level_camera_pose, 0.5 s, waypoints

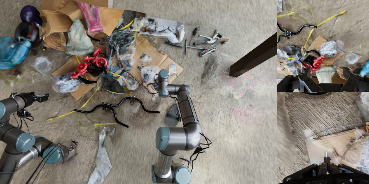R 178 1311 402, 0 100 -1, -53 1 85, 3. L -605 914 239, 6 87 49, -99 0 13, 88. Camera 1344, 0 96 27, 100 0 0
R544828351500600499447501585003 L349729310506587549401500513088

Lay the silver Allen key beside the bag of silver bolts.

R546817351500600499447501585000
